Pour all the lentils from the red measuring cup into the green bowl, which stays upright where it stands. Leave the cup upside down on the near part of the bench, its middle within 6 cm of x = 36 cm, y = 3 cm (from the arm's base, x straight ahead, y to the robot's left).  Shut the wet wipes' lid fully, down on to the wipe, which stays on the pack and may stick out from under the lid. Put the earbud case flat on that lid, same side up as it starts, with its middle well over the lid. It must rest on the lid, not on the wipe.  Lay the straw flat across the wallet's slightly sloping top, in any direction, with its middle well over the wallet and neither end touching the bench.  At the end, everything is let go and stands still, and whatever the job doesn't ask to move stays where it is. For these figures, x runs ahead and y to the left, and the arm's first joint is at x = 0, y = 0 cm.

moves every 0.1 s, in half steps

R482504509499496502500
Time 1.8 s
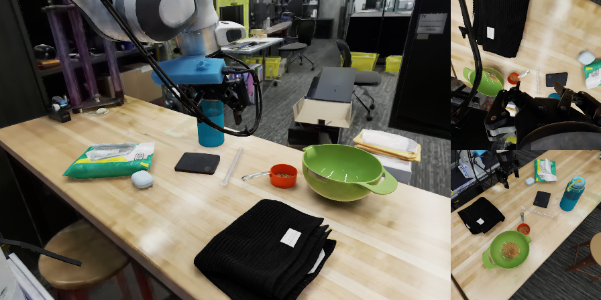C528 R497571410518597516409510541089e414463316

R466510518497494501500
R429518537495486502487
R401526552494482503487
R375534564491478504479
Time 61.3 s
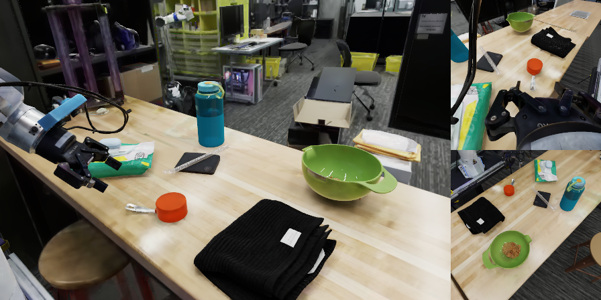C528 R437598399579561498497500400089e383469320

hold
hold
hold
hold
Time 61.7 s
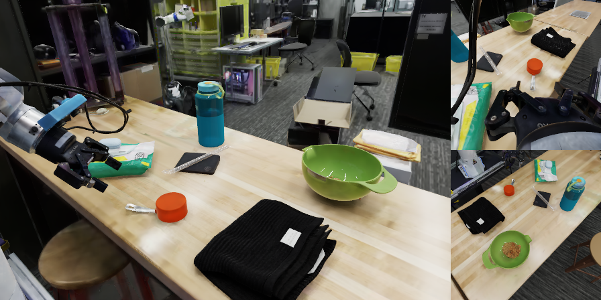C528 R437598399579561498497500400089e383469320

done
